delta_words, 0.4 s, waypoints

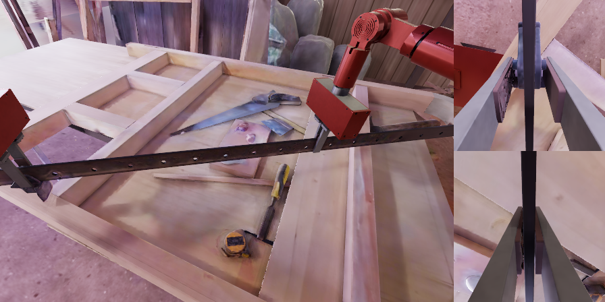R 253 407 455, -4 100 0, 20 0 -98, 5. L -439 366 310, -6 100 -1, -21 0 98, 25. Base. Camera 532, 0 68 73, 100 0 0

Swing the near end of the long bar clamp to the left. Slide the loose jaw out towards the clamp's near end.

R left 4 near 2 tipnear 1 tipleft 1 close 5 L right 2 away 1 tipaway 0 close 25 B511516496
